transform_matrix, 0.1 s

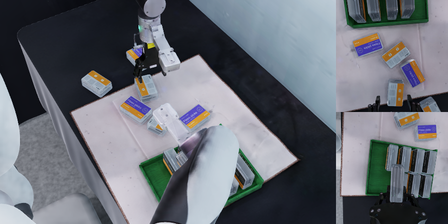R 410 -193 133, 18 35 -92, 98 5 22, 29. L 478 161 103, -3 -7 -100, -100 9 2, 69. Camera 141 -550 932, 30 54 -79, 88 -48 0
right matrix: -0.126 0.975 0.183 0.410 0.934 0.054 0.353 -0.193 0.334 0.215 -0.918 0.133; gripper: 0.029
left matrix: -0.084 -0.996 -0.028 0.478 -0.994 0.085 -0.067 0.161 0.069 0.023 -0.997 0.103; gripper: 0.069

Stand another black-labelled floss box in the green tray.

right matrix: -0.007 0.999 0.039 0.405 0.960 -0.005 0.281 -0.215 0.281 0.039 -0.959 0.131; gripper: 0.000
left matrix: -0.153 -0.988 -0.009 0.473 -0.988 0.153 -0.010 0.199 0.011 0.007 -1.000 0.078
